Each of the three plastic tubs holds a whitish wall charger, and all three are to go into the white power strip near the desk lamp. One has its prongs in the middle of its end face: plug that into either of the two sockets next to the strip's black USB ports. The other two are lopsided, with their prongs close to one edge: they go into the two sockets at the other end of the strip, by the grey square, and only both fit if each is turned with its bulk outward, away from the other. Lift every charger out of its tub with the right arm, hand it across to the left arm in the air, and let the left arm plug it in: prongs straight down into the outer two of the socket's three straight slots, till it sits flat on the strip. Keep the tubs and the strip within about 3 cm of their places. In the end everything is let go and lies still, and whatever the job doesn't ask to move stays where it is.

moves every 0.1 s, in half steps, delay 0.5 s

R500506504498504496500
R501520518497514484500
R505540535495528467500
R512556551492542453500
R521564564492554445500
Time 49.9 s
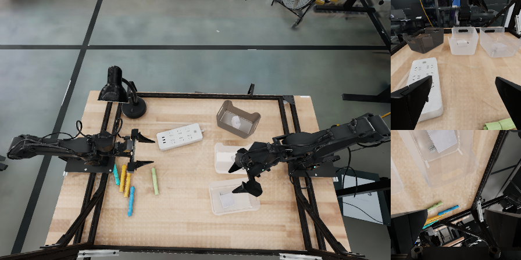C565 R534679282435569467502459409080 L459696317596529503502504400081

R531566571493564439500
R542560574495570437500
R550554574499572438500
R555544568503568440500
R555530561506562446500
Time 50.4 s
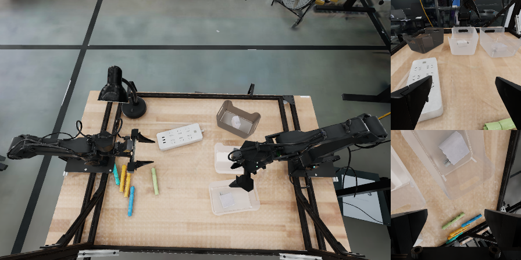C565 R537688291451585480466460415080 L459696317596529503502504400081

R550520548507552456500
R539512535507540466500
R525506520504524480500
R511502509501510492500
R502502502
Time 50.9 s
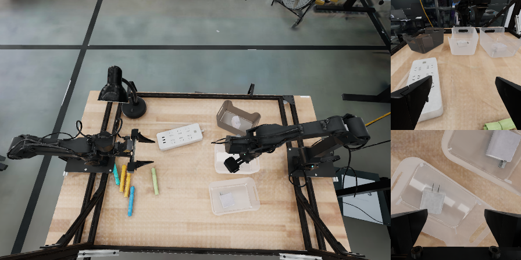C565 R549699308493600499412494453080 L459696317596529503502504400081

hold
hold
hold
hold
R500506500 L502500502498498502500
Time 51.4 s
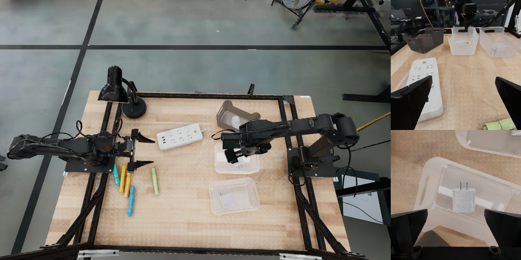C565 R554701313509600502405509471080 L459696317596529503502504400081

R500510500 L504498502494496504500
R498520500500498500492 L506496506487492507500
R496526500500498500492 L507496509481488509500
R498518498500498500495 L506498506488492505500
R498520498 L508496507483490507500
R498526500 L513494511475484512500
R498518500 L509494509479488508500
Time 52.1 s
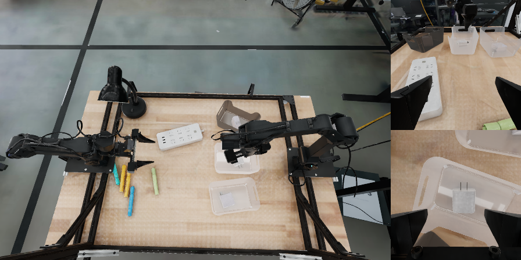C565 R554703313509600502405509471077 L459696317595531503503500400081

R500518500 L509496509479486510500
R500526498 L511494509475484514500
R500518500 L510494507481488509500
R500518500 L509496509481488509500
R500526500 L511496511475484512500
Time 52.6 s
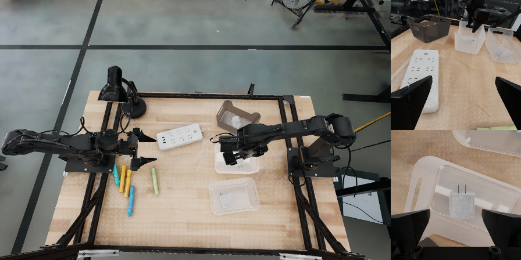C565 R553708313509600502405509470072 L461695319592539508515484403081

R502520500 L509494509479486508500
R500520500 L510496507479488510500
R498524500 L511494509475486512500
R502520500 L509492509479488508500
R500520500 L509496509479486510500
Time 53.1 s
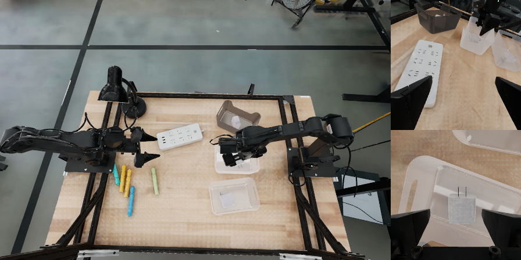C565 R554713313509600502405509470072 L464693321586549511529469409081

R500526500 L513494511475484512500
R500520500 L510496507481488509500
R502516500 L508496507481488509500
R502518500 L511494509475484514500
R502518500 L515490513467480515500
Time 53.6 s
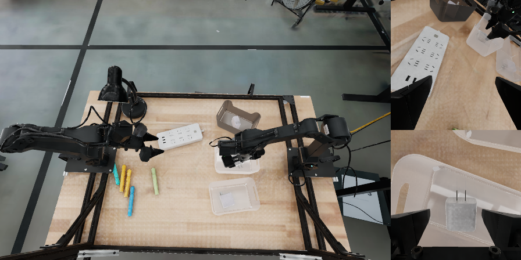C565 R554718313509600502405509470072 L466693323580559510541458419081

R502512500 L515492511467480515500
R502508500 L513492513469480516500
L515490511469480516500
R500500500500500498460 L515492511467478515494
R500500498500498500460 L515492509467480515494
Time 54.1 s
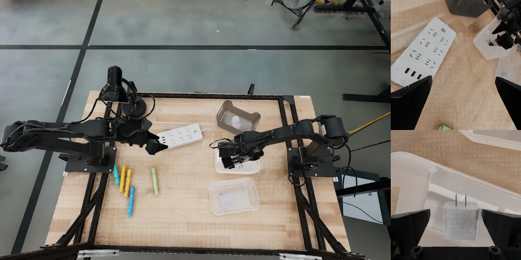C565 R554723313509600502405509470072 L469691326572569507558447438081

R500500498500500500460 L515492511467480515500
R502502500500500500460 L515492513469480516500
R500500500500500500460 L515490511469480514500
R500500500500500500460 L513492511469478516500
R500494500 L515492511467480515500
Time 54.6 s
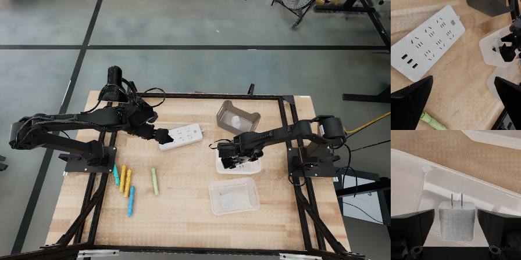C565 R554724313509600502405510470048 L473688329561579499574442466076

R500488500 L515490513467480515500
R500478500 L515490511469480514500
R498470500 L515492511471480514500
R498478500 L510496507479486510500
R498480500 L510494507479488510500
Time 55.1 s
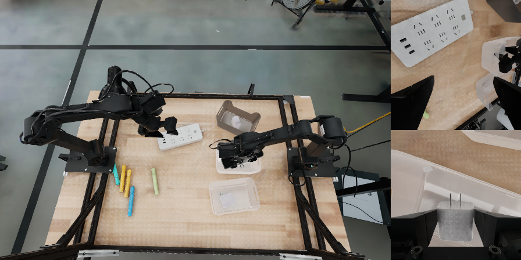C565 R554724313509600502405509469048 L476686332552585487585448496075

R498474500 L511492509475484512500
R498478500 L510494507481488509500
R500478500 L510496507481486511500
R498474500 L513494509475484512500
R498480500 L509494509479486508500
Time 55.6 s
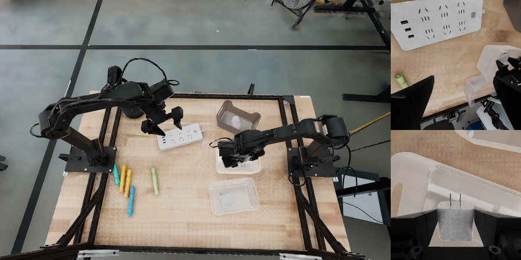C565 R554719313509600502405509469048 L480684334545586475589458518075

R500480500 L508494507479488510500
R500476500 L511492507477486510500
R498478500 L511494507481488509500
R498482500 L510496507481488509500
R498480500 L510496507481488511500
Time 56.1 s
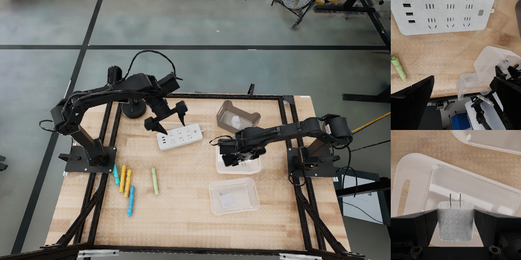C565 R554713313510600502405510469048 L482682336542584465588472537075

R500478500 L510494507481488511500
R498486500 L506496504487492507500
R498488500 L506498504490494503500
R498486500 L506498504492494503500
R500484500 L506498504492494505500
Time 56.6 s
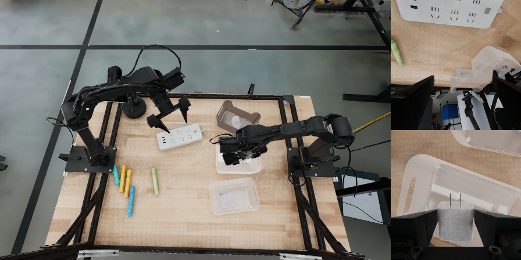C565 R553708313509600502405509469048 L485680338539580455586486550075

R500486500 L504498504492494505500
R500488500 L502500502492494505500
R498490500 L502500502494496504500
R498490500
R500488500 L502502502498498502500
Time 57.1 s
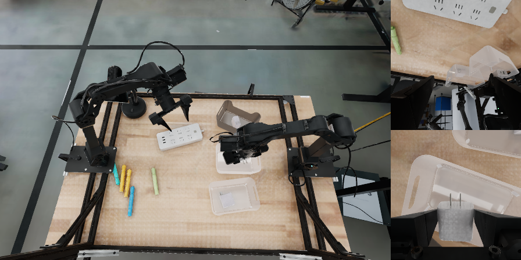C565 R554705312510600502405510469048 L486679339539578450583494555075

R500488500
R500488500 L502500502496498502500
R500490500
R498490500
R500490500
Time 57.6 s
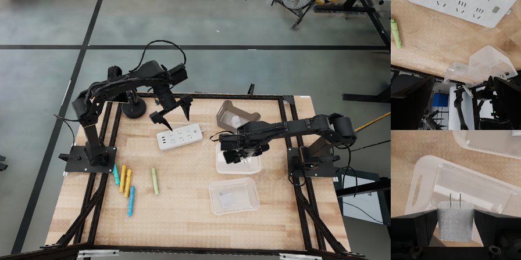C565 R553702312509600502405510469048 L487679339538576448582498558075

R498490500
R500490500
R498490502
R500494502
R498498500
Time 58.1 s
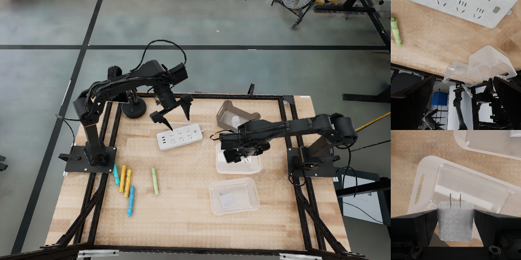C565 R553700312509600502405510469048 L487679339538576447581500558075

hold
hold
R490500505504496502490
R463502517513490509490
R423504532525482518490
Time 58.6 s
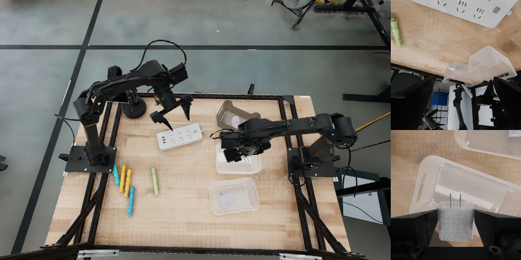C565 R553698313509600502405510470048 L487679339538576447581500558075

R390502544536476523490
R368496550546474528490
R354488551552474530490
R350480548556476530490
R358476541554480528490
R377472535550488524490
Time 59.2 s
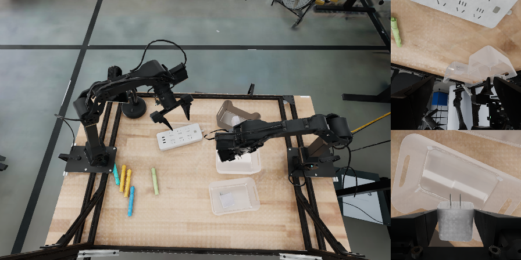C565 R540699318498599517409505460048 L487679339538576447581500558075

R402472526543492519490
R428476516535496515490
R457486509521498510490
R484494503508500505490
R496498500
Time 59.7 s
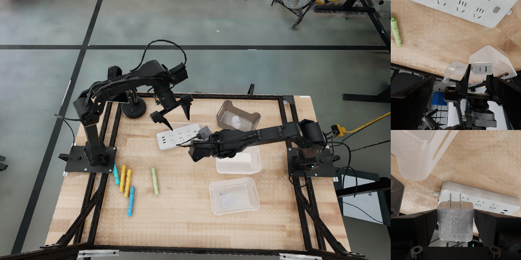C565 R505696329469578554418507444048 L487679339538576447581500558075

hold
hold
hold
hold
L504504498500498498500
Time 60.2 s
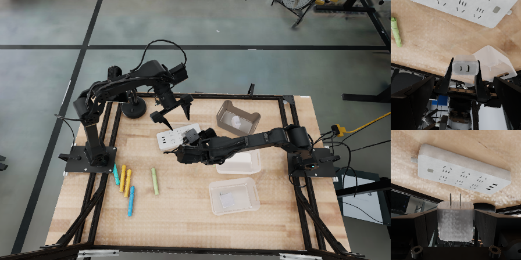C565 R495694331463566565418510443048 L487679339538576447581500558075

L506508498500496496500
L509514493498492494500
L513518491498492494500
L509516493500494496500
L508514495500498496495
L509514493500498498495
L509512493
L507508492
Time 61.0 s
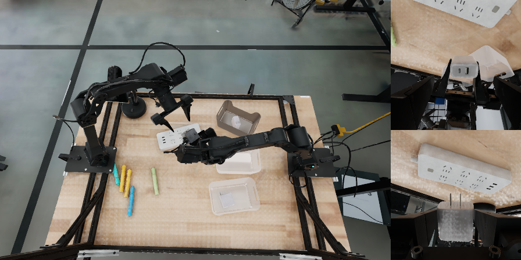C565 R495693331463566565418510443048 L489682338543574449578498562075

L504508494
L504510494
L504512494
L504510494
L506508494
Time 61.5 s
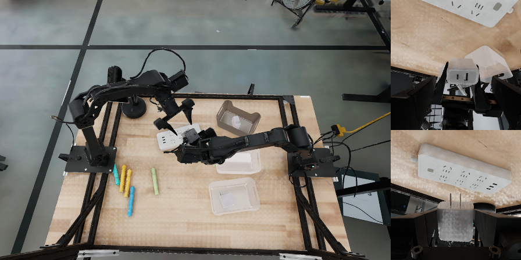C565 R495693331463566565418510443048 L491685337545574449577496563071

L504506496
L502506496500500500495
L502506496500500500495
L504508496
L504508494
